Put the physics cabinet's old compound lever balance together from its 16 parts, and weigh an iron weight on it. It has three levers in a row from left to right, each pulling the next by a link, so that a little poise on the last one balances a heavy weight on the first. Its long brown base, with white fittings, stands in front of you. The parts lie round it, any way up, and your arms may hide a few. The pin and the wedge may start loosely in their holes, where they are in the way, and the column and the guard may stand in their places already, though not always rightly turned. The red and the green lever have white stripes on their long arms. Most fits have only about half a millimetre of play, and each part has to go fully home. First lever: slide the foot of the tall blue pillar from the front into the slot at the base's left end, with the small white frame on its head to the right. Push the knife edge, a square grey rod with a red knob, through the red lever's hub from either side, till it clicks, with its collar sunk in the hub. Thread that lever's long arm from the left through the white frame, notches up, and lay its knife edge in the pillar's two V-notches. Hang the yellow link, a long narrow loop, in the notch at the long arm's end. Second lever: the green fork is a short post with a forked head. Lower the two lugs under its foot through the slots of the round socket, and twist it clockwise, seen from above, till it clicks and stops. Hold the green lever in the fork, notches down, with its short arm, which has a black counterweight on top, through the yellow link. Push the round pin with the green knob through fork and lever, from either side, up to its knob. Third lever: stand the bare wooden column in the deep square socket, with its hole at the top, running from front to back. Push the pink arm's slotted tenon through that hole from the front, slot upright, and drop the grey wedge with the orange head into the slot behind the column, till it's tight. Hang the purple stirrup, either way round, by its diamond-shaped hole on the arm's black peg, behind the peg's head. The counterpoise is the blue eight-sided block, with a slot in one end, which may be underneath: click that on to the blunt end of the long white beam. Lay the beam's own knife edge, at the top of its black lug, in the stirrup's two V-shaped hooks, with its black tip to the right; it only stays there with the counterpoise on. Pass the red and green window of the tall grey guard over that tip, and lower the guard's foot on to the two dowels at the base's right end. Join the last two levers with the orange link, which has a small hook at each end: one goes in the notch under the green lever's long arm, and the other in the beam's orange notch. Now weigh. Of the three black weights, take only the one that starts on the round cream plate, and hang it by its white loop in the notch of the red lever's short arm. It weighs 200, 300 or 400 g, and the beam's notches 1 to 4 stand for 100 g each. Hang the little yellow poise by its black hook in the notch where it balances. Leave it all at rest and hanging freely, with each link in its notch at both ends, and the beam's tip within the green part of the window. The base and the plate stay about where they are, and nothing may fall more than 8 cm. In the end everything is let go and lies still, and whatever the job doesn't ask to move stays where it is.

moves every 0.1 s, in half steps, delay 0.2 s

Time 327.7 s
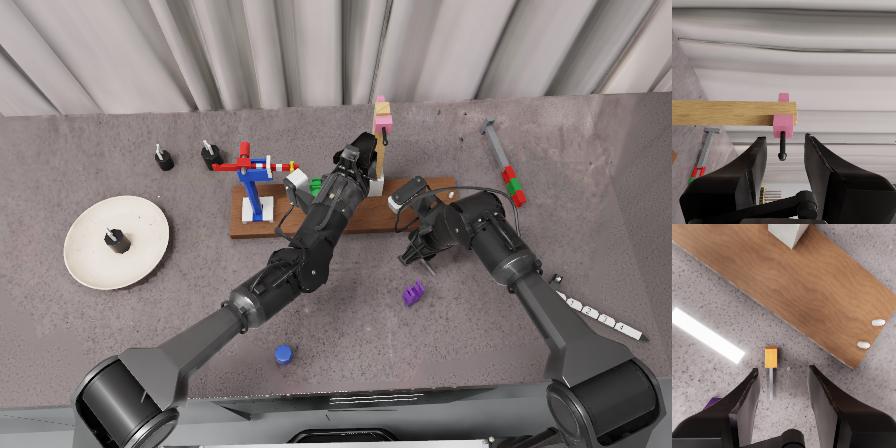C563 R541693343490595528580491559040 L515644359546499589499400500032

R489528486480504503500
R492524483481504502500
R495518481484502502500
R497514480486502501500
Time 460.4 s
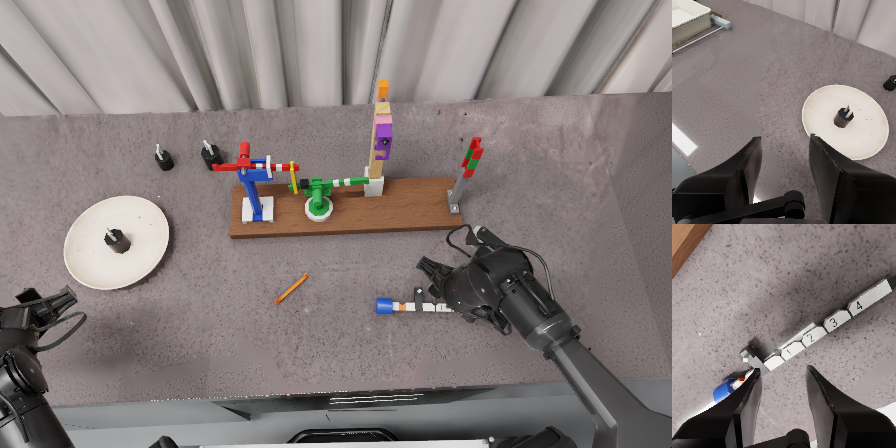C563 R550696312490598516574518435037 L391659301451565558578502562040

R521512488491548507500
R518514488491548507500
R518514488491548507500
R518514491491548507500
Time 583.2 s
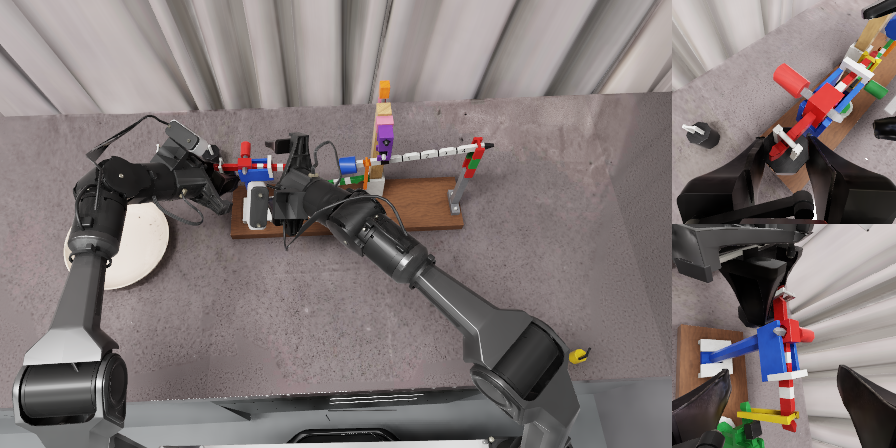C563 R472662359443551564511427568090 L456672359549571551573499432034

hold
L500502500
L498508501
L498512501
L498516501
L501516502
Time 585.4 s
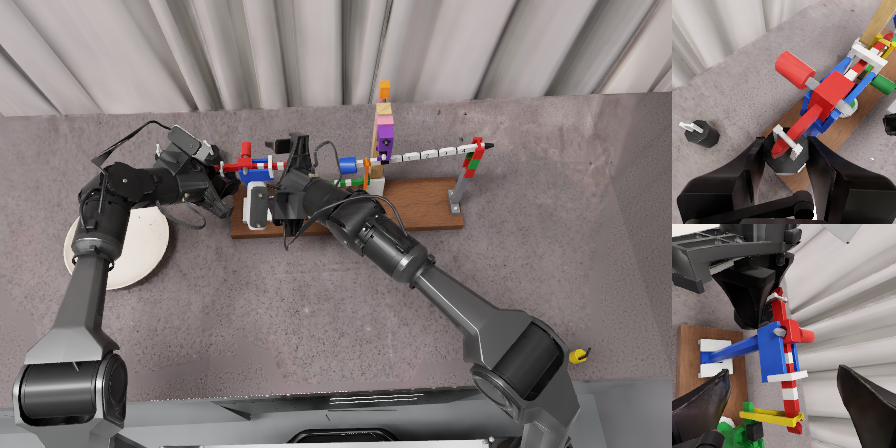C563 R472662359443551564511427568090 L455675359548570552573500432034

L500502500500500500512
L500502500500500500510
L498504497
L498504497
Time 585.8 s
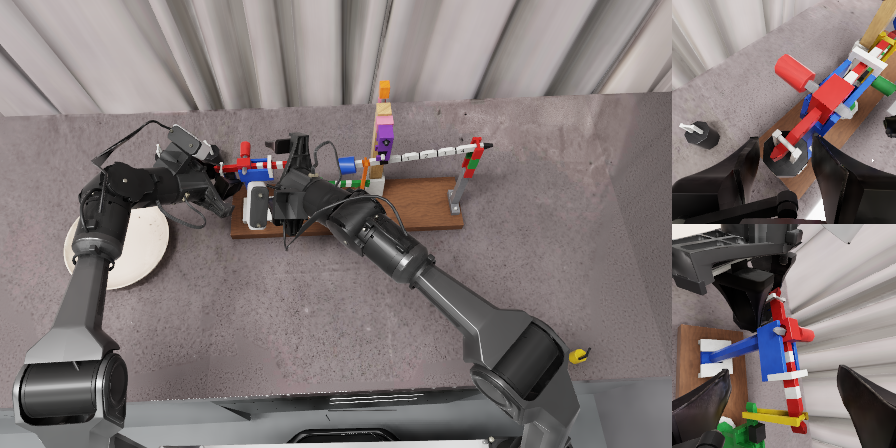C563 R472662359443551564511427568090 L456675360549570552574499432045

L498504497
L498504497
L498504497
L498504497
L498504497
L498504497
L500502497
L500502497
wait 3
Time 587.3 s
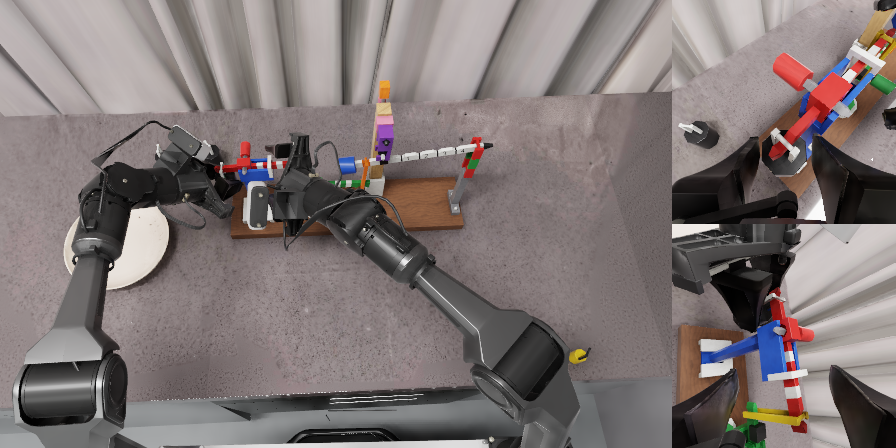C563 R472662359443551564512428569067 L456675359549570552573500432045

R571476464471526525500 L476464473
R581480467470530526500 L476462473
R561492480478522517500 L484472482
R562500482478522515500 L492482493
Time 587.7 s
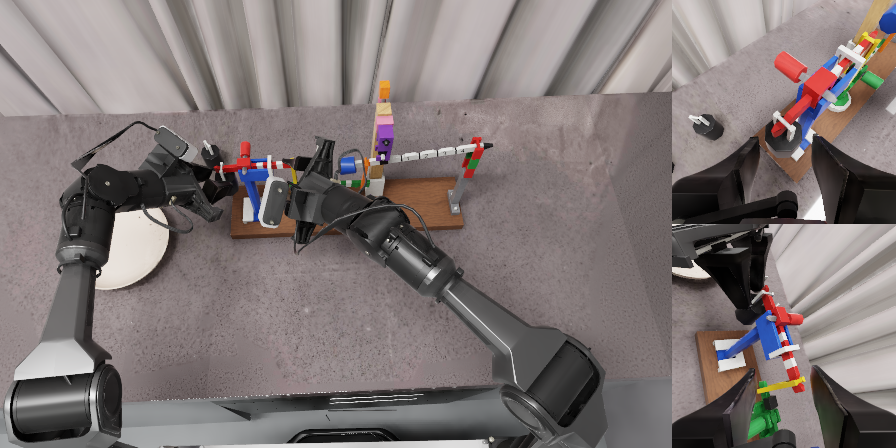C563 R481656353444552564529440574045 L452671355549570552573500432045

R568506479476524514500 L498490501
R562512484479522512500 L501494504
R567514485479524512500 L501494504
R573518483477526510500 L501496504
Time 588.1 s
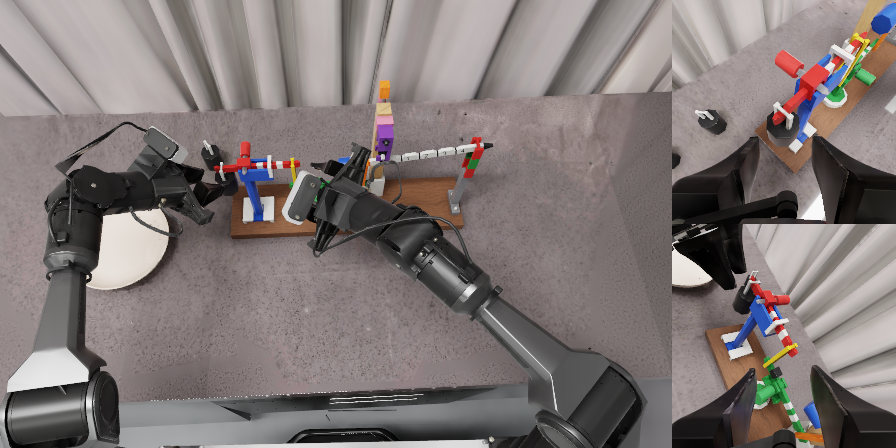C563 R491652348446553565544452576045 L450668353549570552573500432045

R570522485479524509500
R576528486478526507500
R580534488478528505500
R578538489477528503500
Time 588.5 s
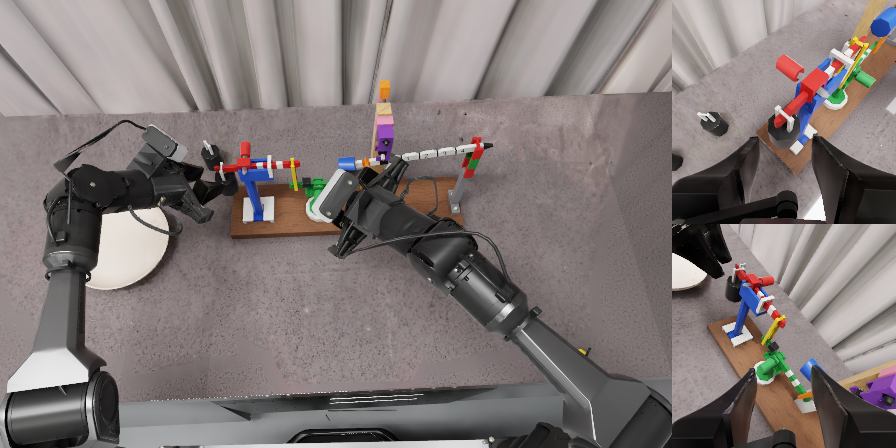C563 R502650344450555567558463573045 L450667353549570552573500432045

R582544491478528502500
R583548493477530500500
R585552494476530499500
R586556496476530496500
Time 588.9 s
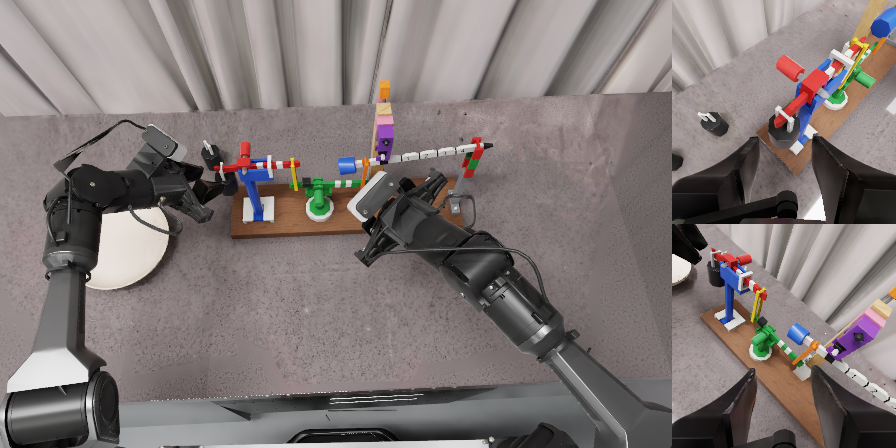C563 R515651340457559569570473566045 L450667354549570552573500432045

R587560497476530496500
R583562498476530496500
R584566497475532494500
R585568494475532494500
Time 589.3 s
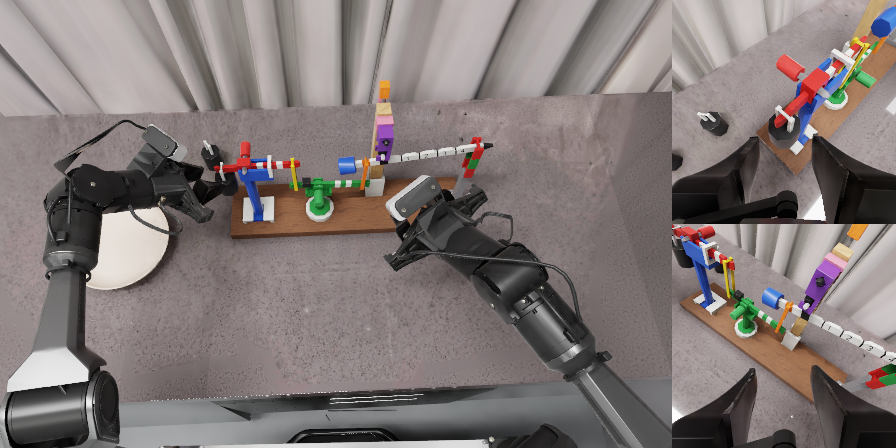C563 R530654337467564570580481556045 L450668354549570552573500432045

R582568497475532494500
R580570495475532494500
R585572494472534494500
R576570493474530493500
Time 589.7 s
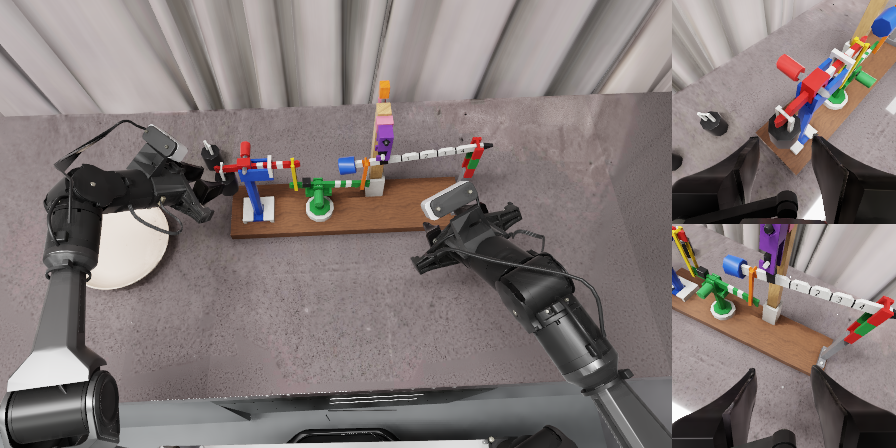C563 R543658334477569569589487543045 L450668354549570552573500432045

R578572489472532494500
R581574487472534497500
R573570488473532496500
R572572484472534497500
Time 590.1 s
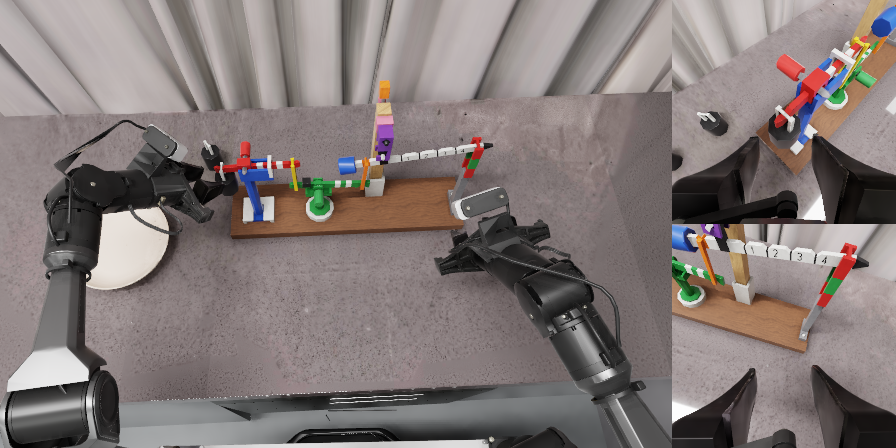C563 R555663332487574566595491528045 L450668354549570552573500432045

R574574477470536498500
R566570481473530498500
R568572477470534498500
R572574471470536501500
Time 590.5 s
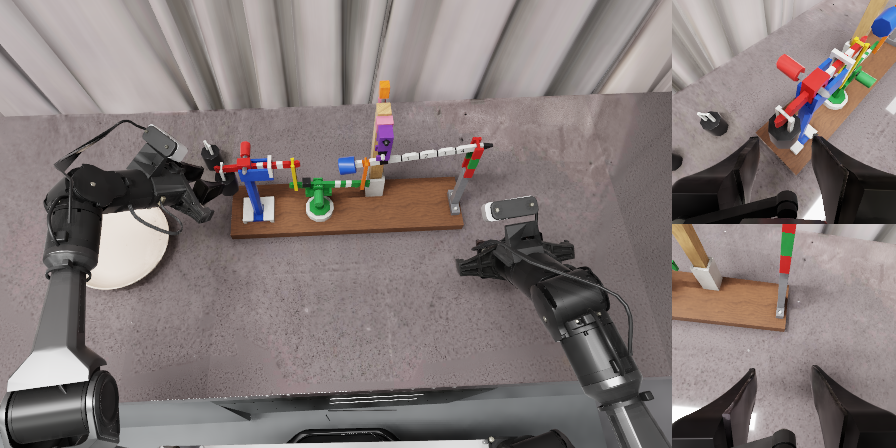C563 R566668328497578562599495511045 L450668354549570552573500432045

R559568474472530500500
R562572469470534501500
R564574462470538504500
R552568469471532502500
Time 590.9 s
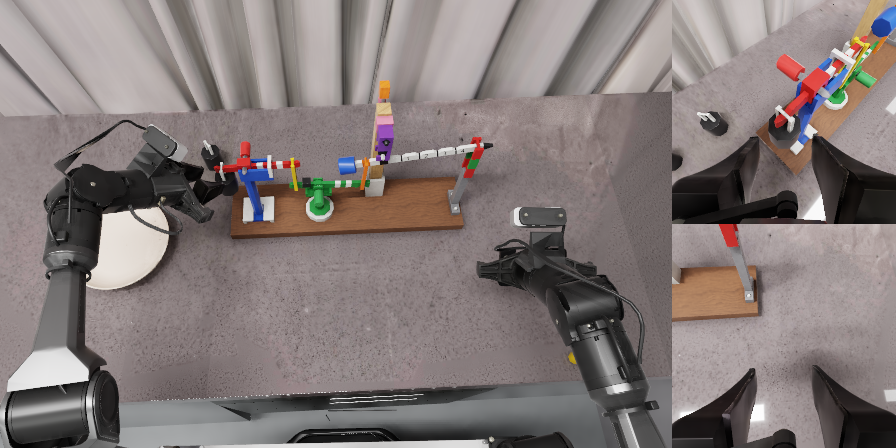C563 R575672324505582557600498494045 L450668354549570552573500432045

R553570463470534504500
R558572457469538506500
R565578446466546509500
R564580439465548510500
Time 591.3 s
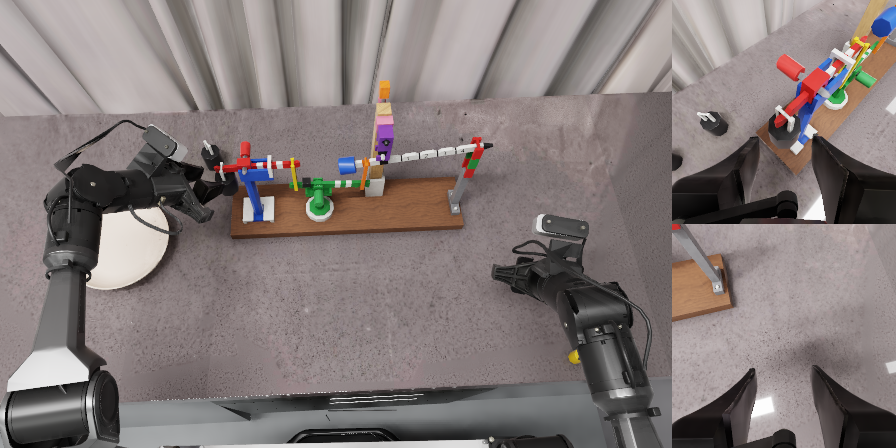C563 R583677319511585552597502476045 L450668354549570552573500432045

R559580436466548512500
R553580432466548512500
R548578429467550513500
R544576427468550515500
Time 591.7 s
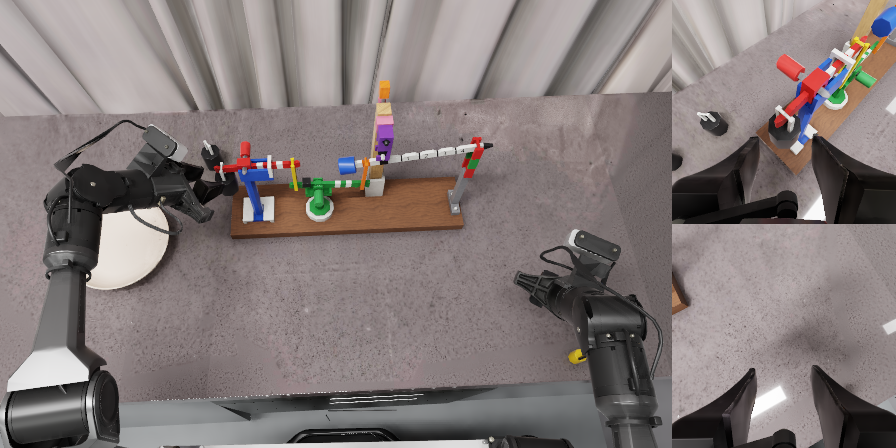C563 R592683311518589543588505452045 L450668354549570552573500432045

R540574425467550516500
R532572428467548516500
R522564441470534514500
R515560445472530512500
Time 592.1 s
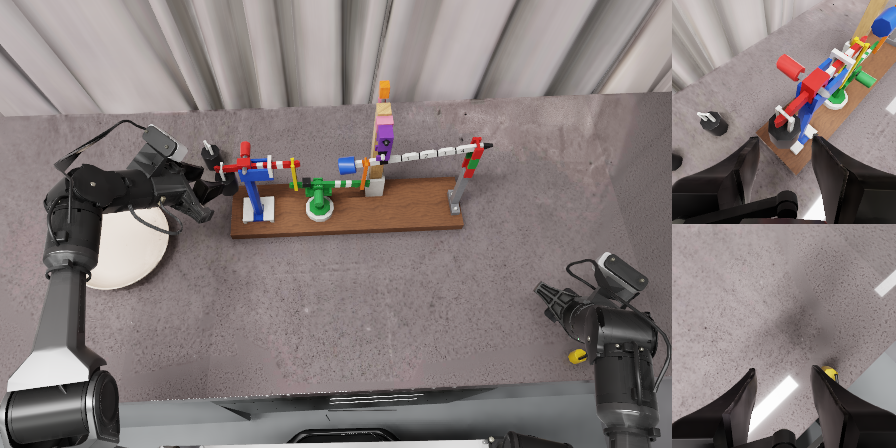C563 R599688302522592534572508431045 L450668354549570552573500432045

R512556447472526512500
R510556449470526514500
R509554450469524512500
R505550458470516511500
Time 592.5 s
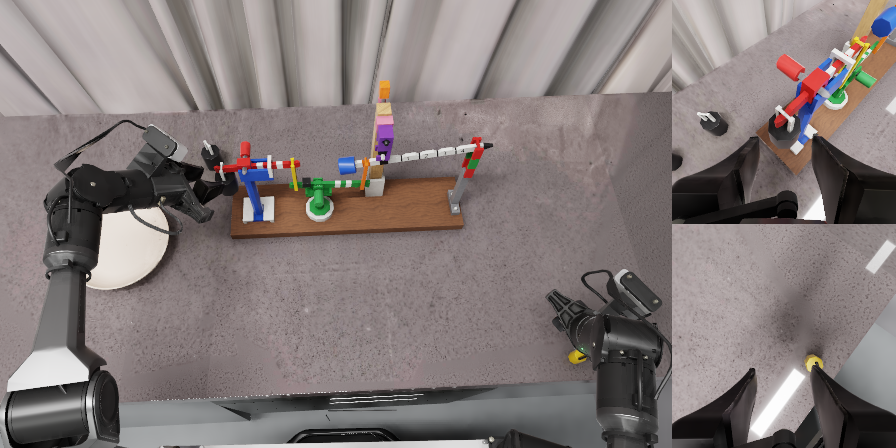C563 R602691297523593529559510420045 L450668354549570552573500432045

R505548458470516511500
R505548458472514510500
R502550455472516512500
R502550455472516512500
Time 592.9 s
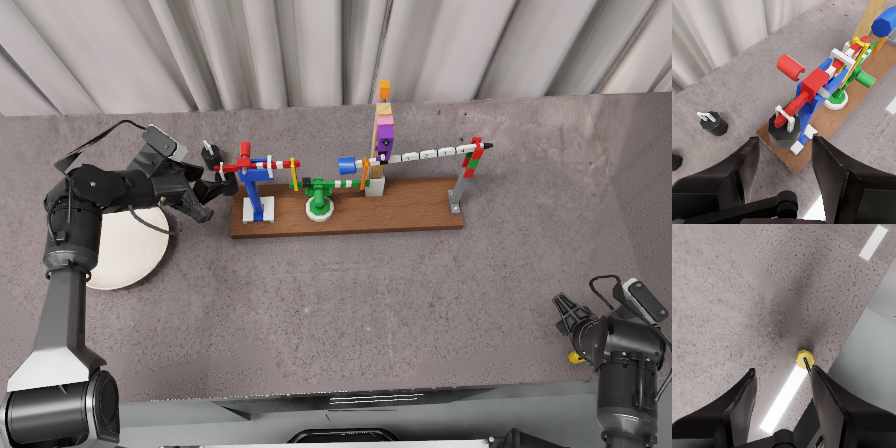C563 R603693294523594525552510415045 L450668354549570552573500432045

R502548458472514512500
R499544463472510510500
R497542467472506510500
R496540470472504510500
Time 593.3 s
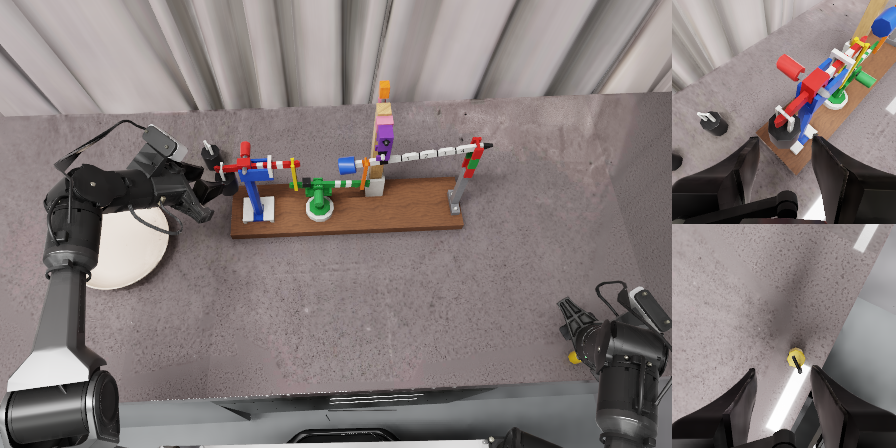C563 R604694292523594524546511412045 L450668354549570552573500432045

R496540470472502510500
R496540470472502510500
R497534474475502507500
R499524483484500505500
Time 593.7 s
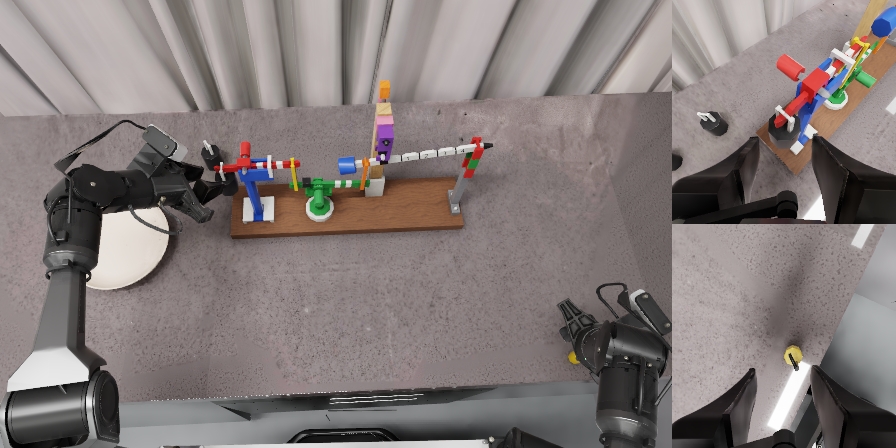C563 R603695290523595521544509411045 L450668354549570552573500432045

R501514492490500503500
R502506496
R500502497
hold
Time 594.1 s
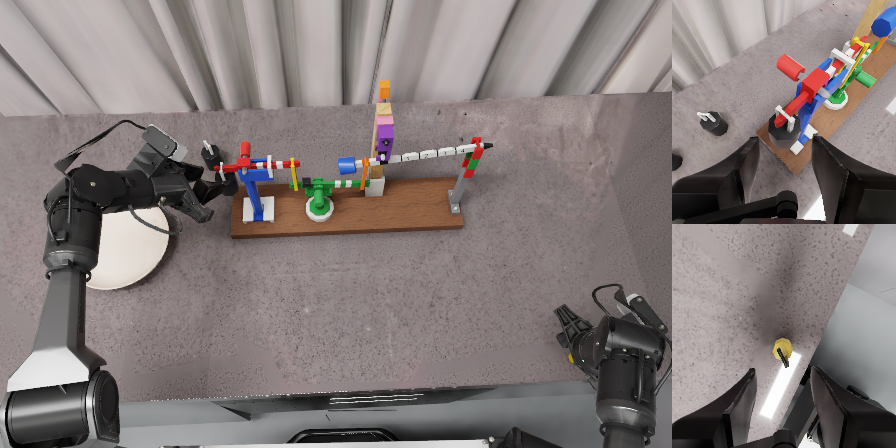C563 R603698288520597513543504410045 L450668354549570552573500432045

hold
hold
hold
R500500500500492500500
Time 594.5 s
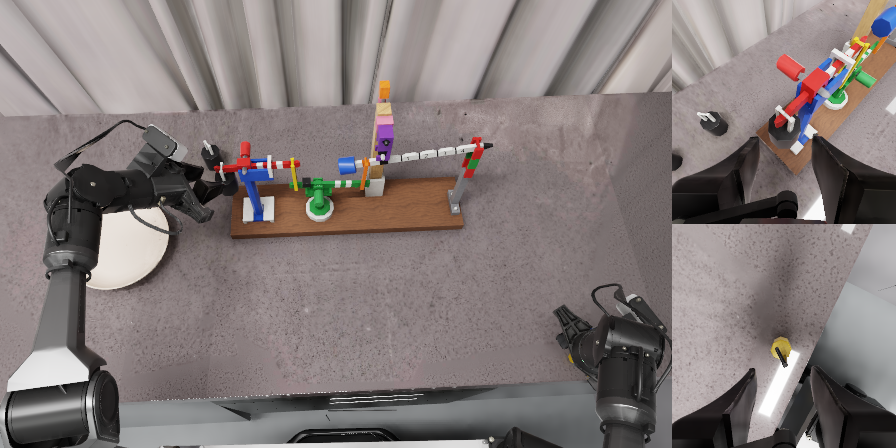C563 R603699287519597512543503410045 L450668354549570552573500432045

R500500500498486501500
R503500500498478501500
R501500502500474503500
R498500504501472504500
R498500507502470503500
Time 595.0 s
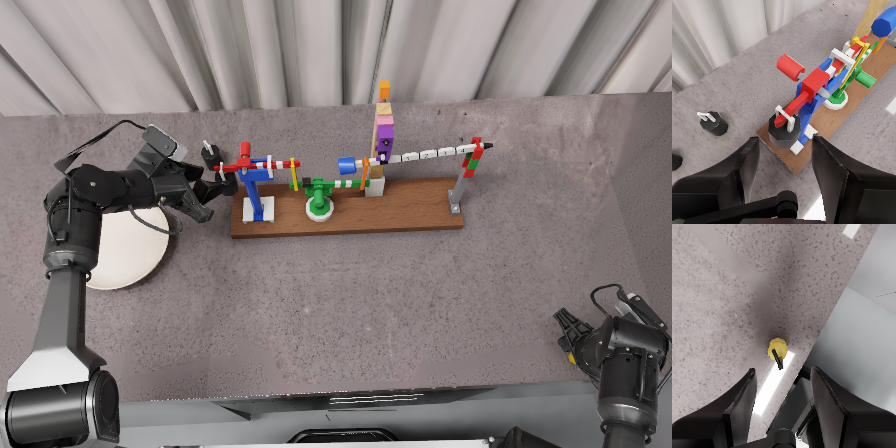C563 R604699287519598512550500414045 L450668354549570552573500432045

R497500510502470503500
R499500511505470503500
R500498513507470502500
R501498514507470502500
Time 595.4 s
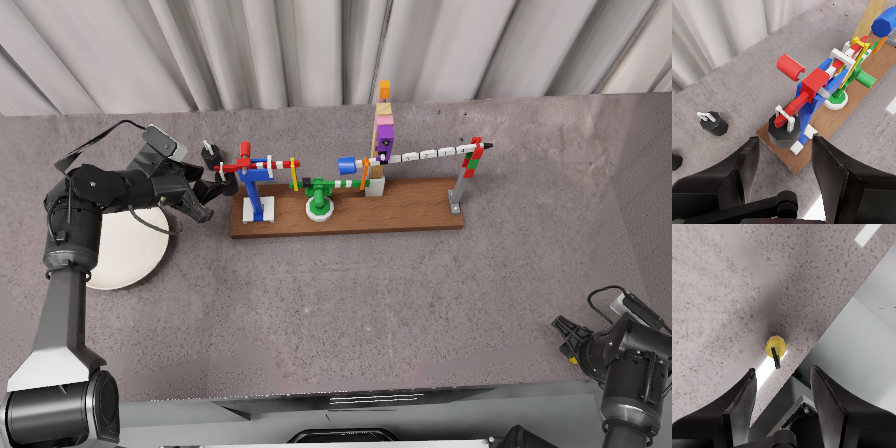C563 R604699286515598512564499423045 L450668354549570552573500432045

R501498514508472501500
R500498516508474501500
R500498516508484501500
R497498515508492501500
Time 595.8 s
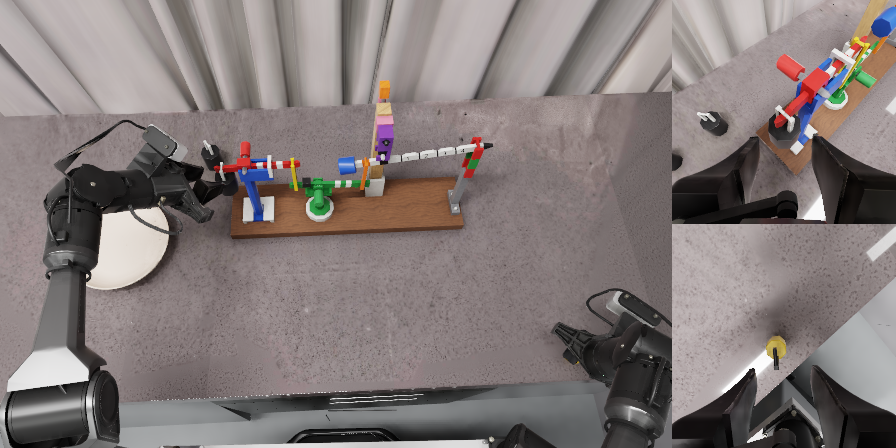C563 R605699286512598514576500434045 L450668354549570552573500432045

R496498514508498501500
R496498514507500502500
R496498514507502502500
R496498514507502502500
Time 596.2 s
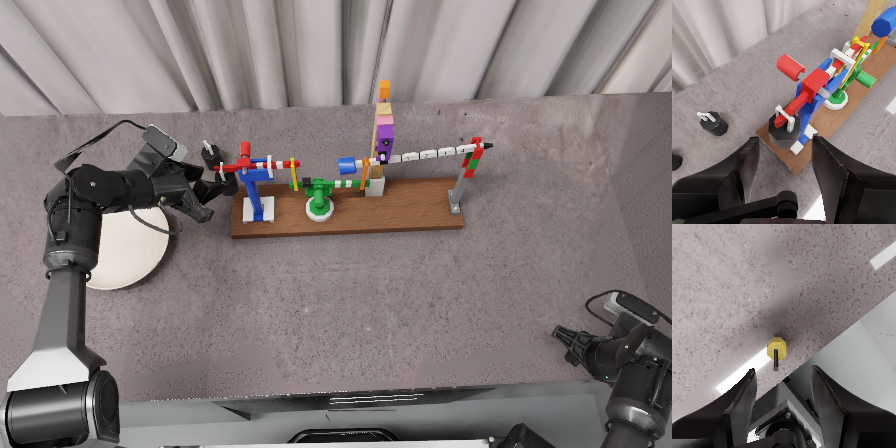C563 R606699287512598515579500439045 L450668354549570552573500432045

R494500512507502502500
R496500508
R497500505
hold
hold
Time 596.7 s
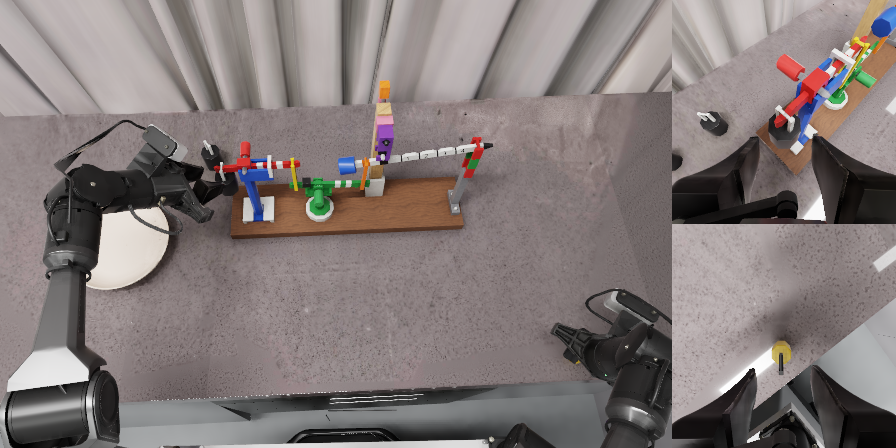C563 R605699288511598518579502439045 L450668354549570552573500432045

hold
R502516506
R503530508502500499500
R506538511
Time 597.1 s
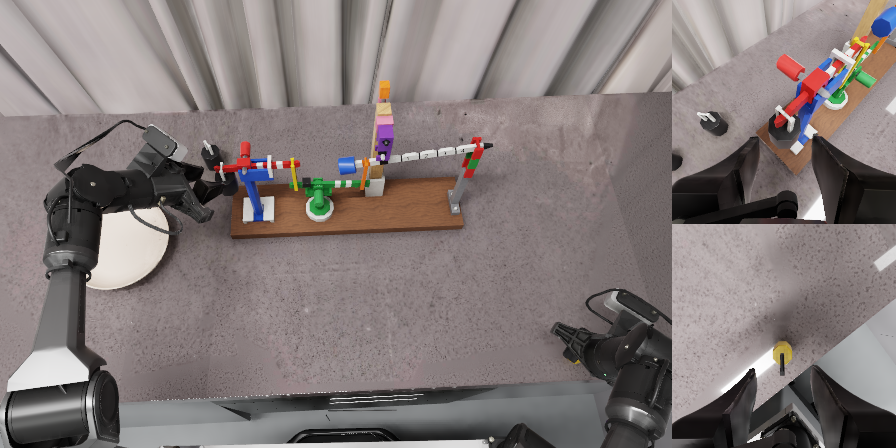C563 R605699288511598518578503438045 L450668354549570552573500432045

R505528506
R505522506502500499500
R505520506
R505522506
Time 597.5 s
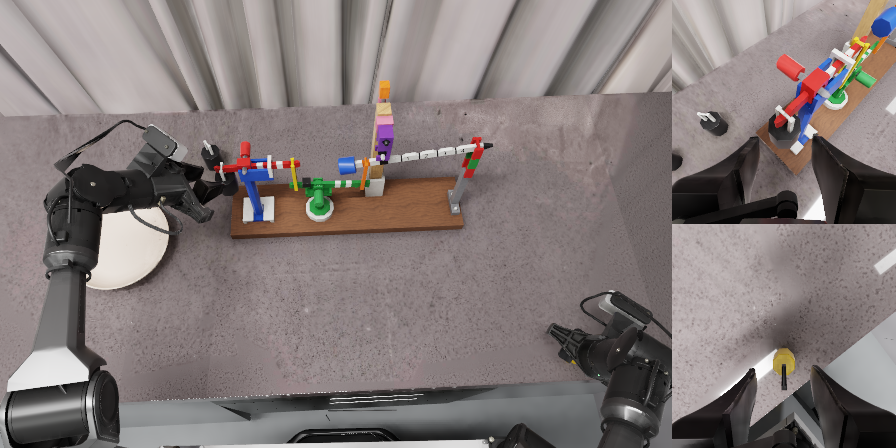C563 R606703289512597520578503438045 L450668354549570552573500432045

R503520508502500499500
R503520508
R503518508
R505516506
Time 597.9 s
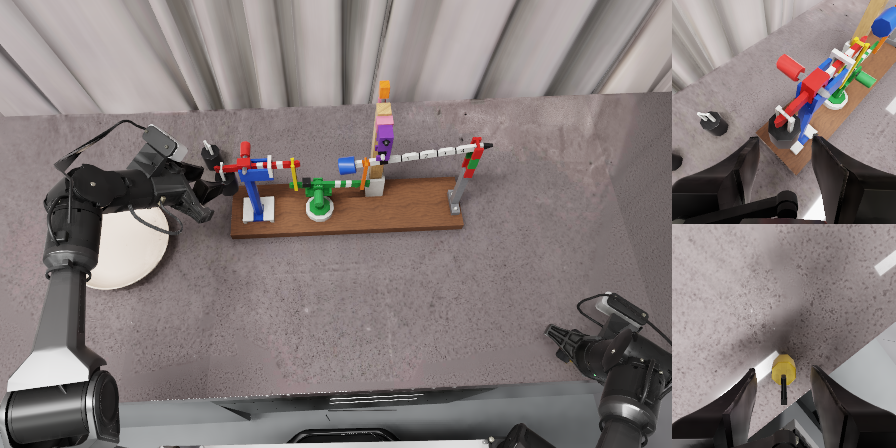C563 R606706290513597521578503438045 L450668354549570552573500432045

R502512503
R501506502
hold
hold
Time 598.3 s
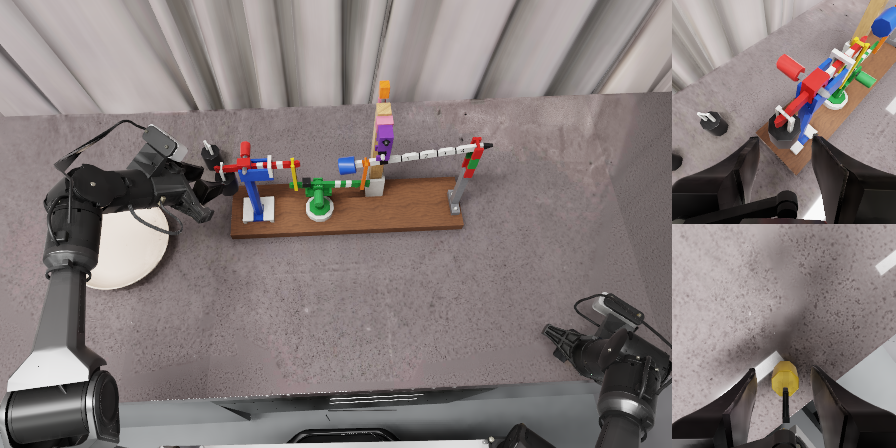C563 R606709291512597520578503438045 L450668354549570552573500432045

R501502502500500500460
R503502500500498500460
R503502500500498500470
R502500499500498500482
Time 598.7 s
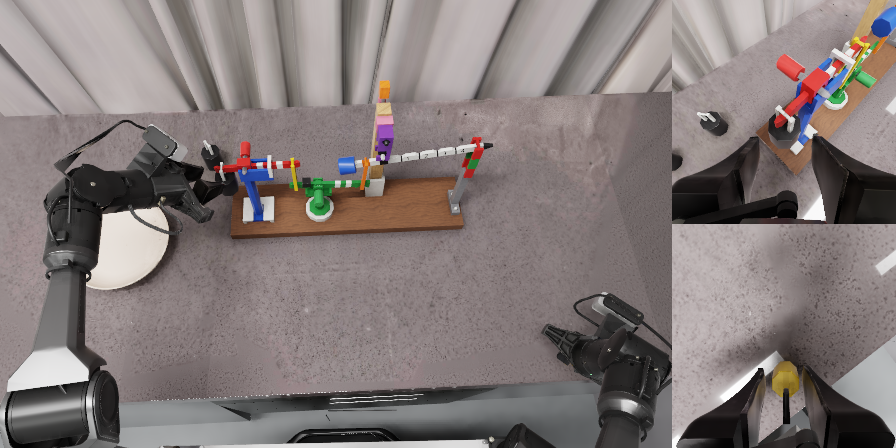C563 R606709291512597520578503438025 L450668354549570552573500432045

R502500499500500500482
R502500499500500500481
hold
hold
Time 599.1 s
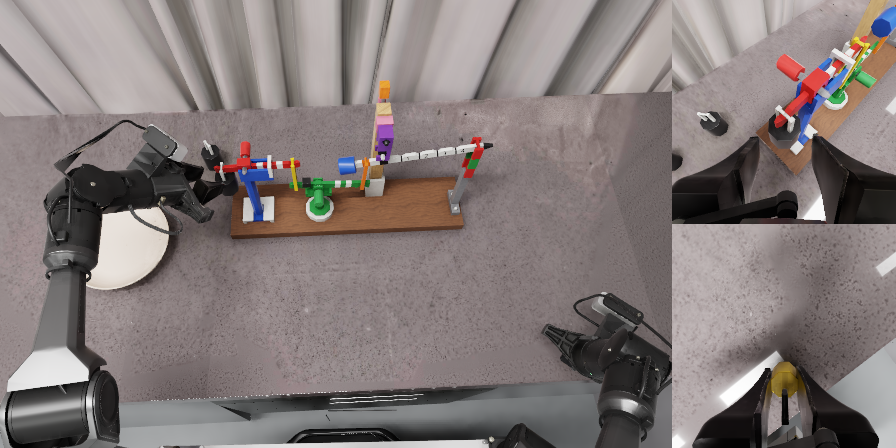C563 R606709291512597521579503439020 L450668354549570552573500432045

R500486500
R499470498
R499458498
R499448498
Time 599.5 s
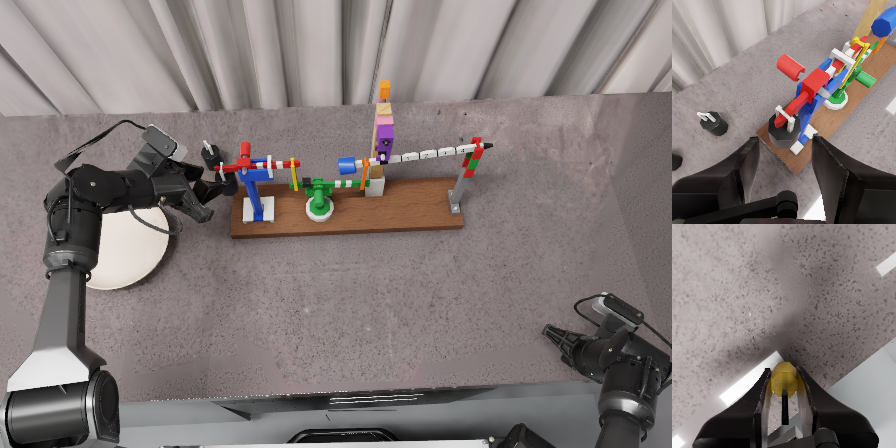C563 R607709291512597520579503439020 L450668354549570552573500432045

R499460498
R498474497
R498486497
R499488498
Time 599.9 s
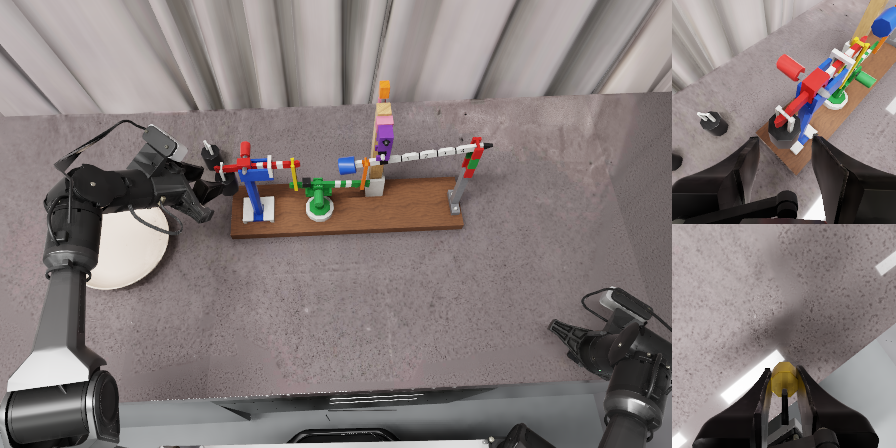C563 R607704291512597520579503438020 L450668354549570552573500432045

R499488498
R499488498
R499490498
R500494500
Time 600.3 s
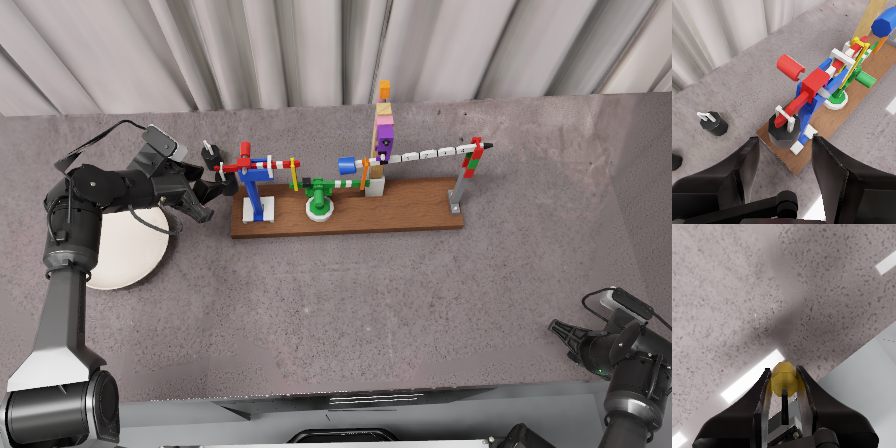C563 R607703291512597520579503438020 L450668354549570552573500432045

hold
hold
hold
hold
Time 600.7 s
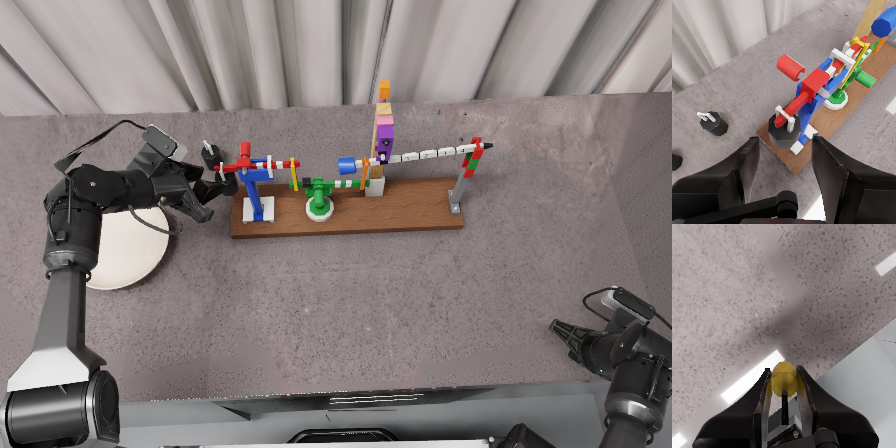C563 R607702291512597520579503439020 L450668354549570552573500432045

R495500507499492498490 L483500485
R489500512497484500490 L467502468
R481500518497472500490 L446500454496488501500
R476502524496462501490 L434498445494478505500
R479504519496468501490 L448496457494480505500
R475506523494464502490 L444500458491472505500
R470506524494460502490 L435504457489464506500
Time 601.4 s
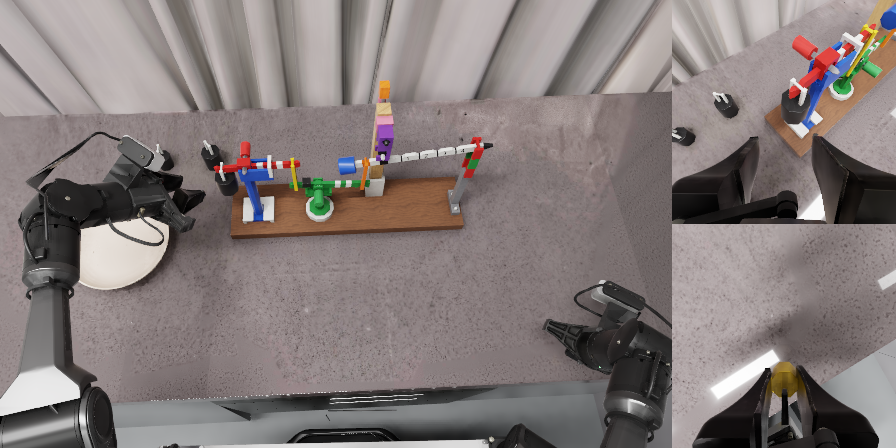C563 R604701294510597521587502450020 L441666348544570556579500438045

R475506520494468502490 L450506466491472505500
R472504520494466502490 L441504465494468505500
R469504522494460502490 L433504461494462505500
R461504525494452502490 L421502452494454505500
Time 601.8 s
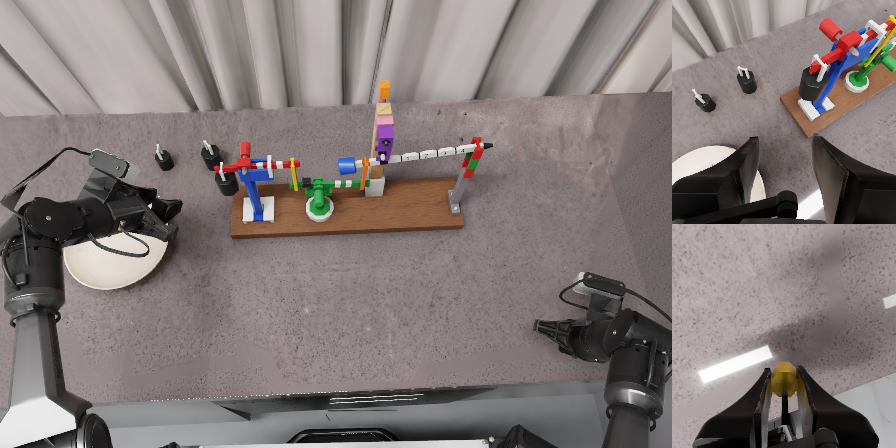C563 R601701297506598521595501468020 L434665343534573559587499451045

R457506526494450502490 L416502449495448507500
R456506525494450502490 L415502447496448508500
R455506523495450504490 L415502445496448508500
R453506522495448504490 L417502443498448507500
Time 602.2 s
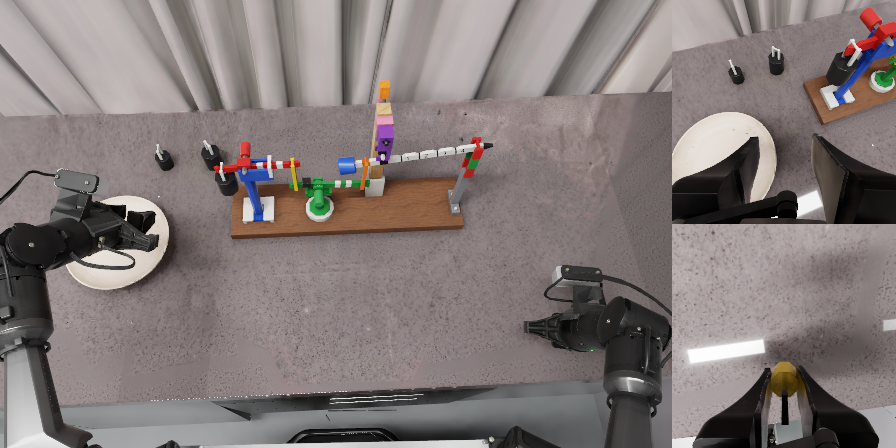C563 R596701301501598520600500492020 L423664335519575563596499473045

R451506521497448502490 L417502443501448507500
R449506520497448502490 L418504442502448509500
R450504517497448502490 L420502441502448509500
R448504515495448504490 L422502440505448509500
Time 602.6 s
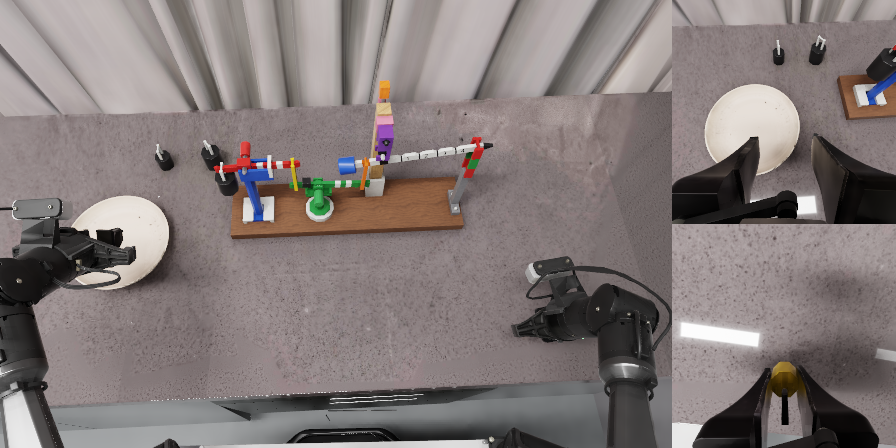C563 R590701306496598518598500520020 L413662326500575566600500500045

R446504512495448504490 L422500437505448509500
R445504511497450505490 L422500437506448511500
R443504509497450505490 L423500436507448512500
R442504508497448505490 L426500436507450512500
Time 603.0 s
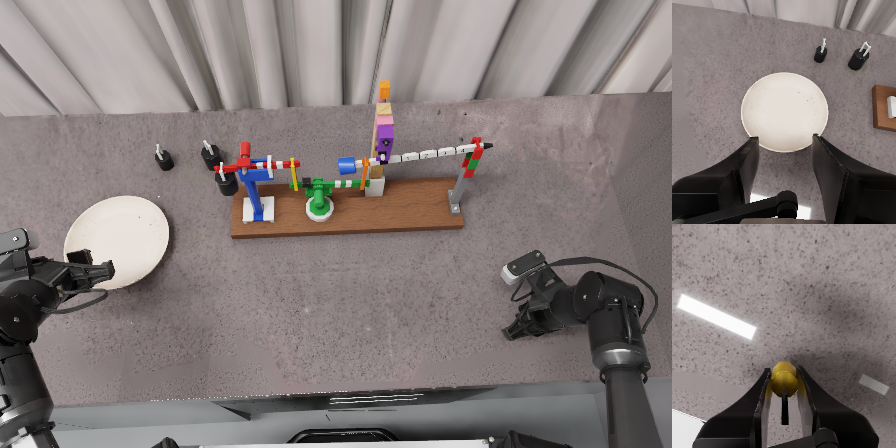C563 R583701309491598516588500547020 L404661315481573565596500527045

R441506506497448505490 L428498435508450514500
R441506503497448505490 L435500444507458512500
R440504502498448507490 L443500454506464513500
R440502499498450507490 L455502475502478512500
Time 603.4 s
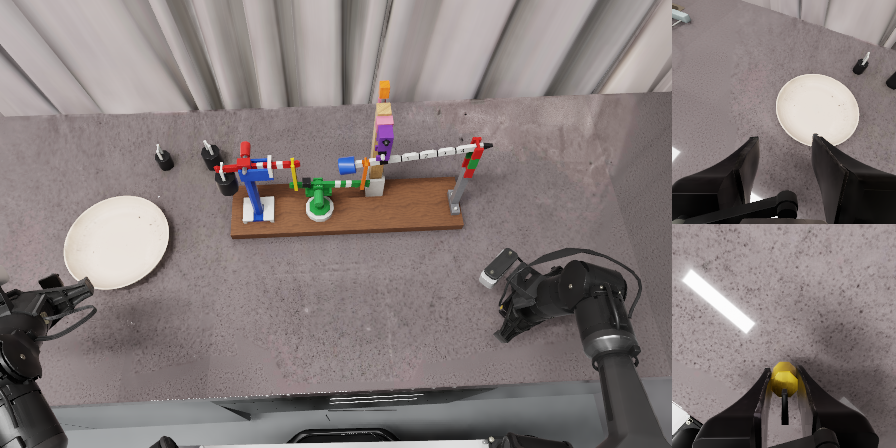C563 R575702312487598513571500570020 L397659305463569562586499552045

R439502497498450507490 L461502490499486511500
R445502495498458507490 L466504499496492511500
R453504492497464505490 L468504502496494511500
R467514490497478505490 L468504502494496512500
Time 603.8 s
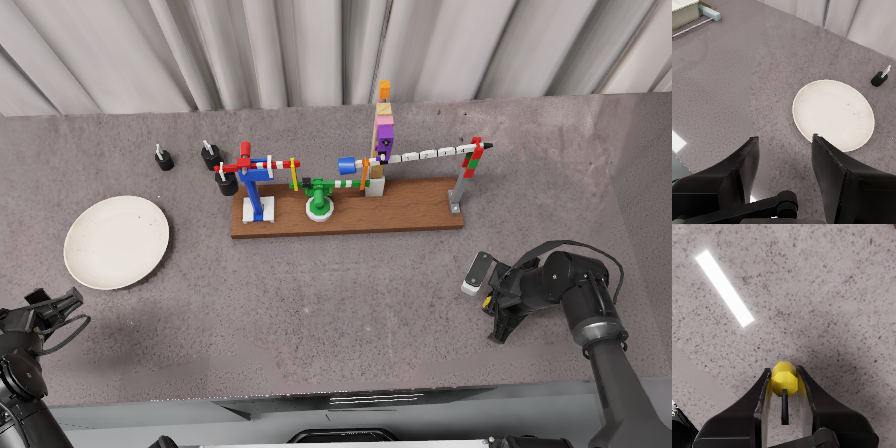C563 R567702314482598510549500587020 L395659300456567560579497561045

R477522490497488505490 L470504504494498512500
R484526490495494507490 L475504504495498509500
R484522490494498505490 L484502502497500505500
R487520490495500504490 L490504503
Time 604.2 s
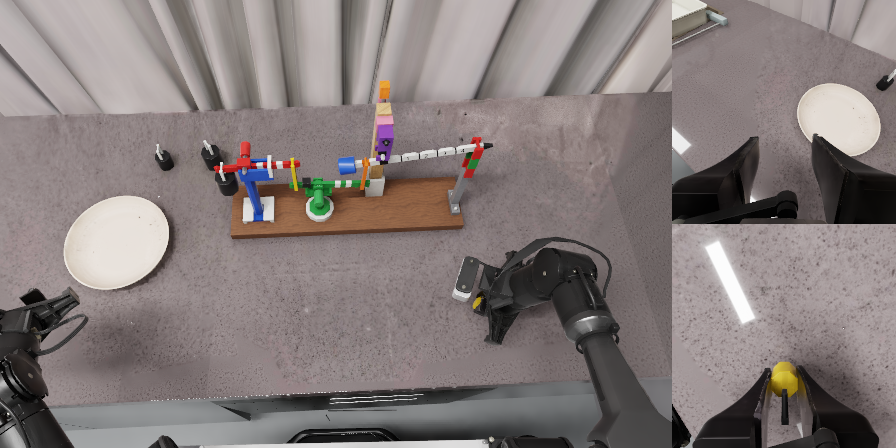C563 R564703314481598508538500592020 L393658300453565560578499562045

R487520490 L494504502
R488524489497500505490 L498504501
R488526489495500504490
R487524490495500504490
